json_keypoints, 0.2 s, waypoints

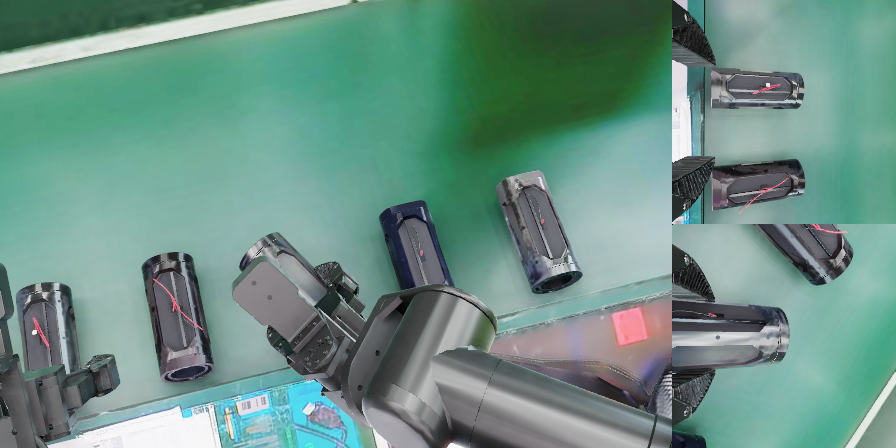R 485 -41 52, 65 5 -76, 44 -84 32, 61. L 432 225 162, 44 -1 -90, -4 -100 0, 80. Camera 156 15 976, 40 -12 -91, -28 -96 0
{"right": {"points": [407.1, -46.6, 143.5, 467.2, -6.8, 39.4, 502.4, -74.9, 65.0]}, "left": {"points": [378.8, 226.0, 269.8, 430.2, 174.6, 162.0, 433.8, 274.5, 162.4]}}

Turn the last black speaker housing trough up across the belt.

{"right": {"points": [413.0, -55.4, 147.2, 475.0, -15.7, 47.4, 498.2, -72.4, 58.7]}, "left": {"points": [378.8, 226.0, 269.8, 430.1, 174.3, 162.0, 433.8, 274.8, 162.4]}}
